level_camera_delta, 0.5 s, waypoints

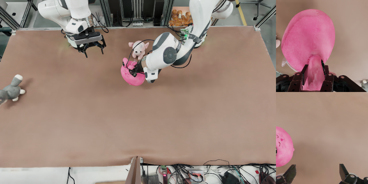R -259 674 474, 1 95 -30, -94 -9 -32, 83. L -45 780 437, -51 81 27, -50 -3 -87, 32. Camera 1056, -1 94 34, 100 1 0

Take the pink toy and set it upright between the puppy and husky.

R544512528492497499500 L434490494499487499468
